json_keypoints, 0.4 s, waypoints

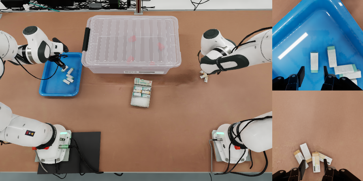R 411 -441 72, -9 -32 -94, -97 -17 15, 42. L 460 542 60, -1 0 -100, -63 -77 0, 42. Camera -82 21 1040, 35 1 -94, 0 -100 -1
{"right": {"points": [422.0, -402.6, 185.5, 440.8, -435.8, 67.6, 380.6, -446.1, 77.1]}, "left": {"points": [460.9, 541.6, 179.7, 440.1, 517.6, 59.9, 479.6, 565.8, 59.6]}}

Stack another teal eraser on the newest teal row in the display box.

{"right": {"points": [422.0, -402.6, 185.5, 440.7, -435.9, 67.6, 380.7, -446.1, 77.1]}, "left": {"points": [464.7, 540.4, 158.9, 445.8, 518.0, 38.4, 486.3, 565.5, 39.4]}}
